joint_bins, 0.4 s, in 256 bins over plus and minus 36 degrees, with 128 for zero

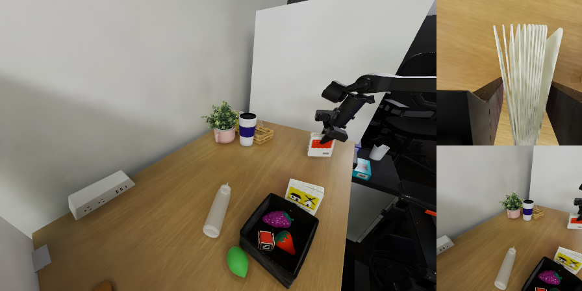R joints -21 136 130 -70 -8 -33, 491 -166 310, 28 4 -96, 21 -98 2, 28. Camera 491 538 652, 54 -66 -53, -79 -61 -4

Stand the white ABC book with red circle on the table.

124 129 130 144 140 189 59
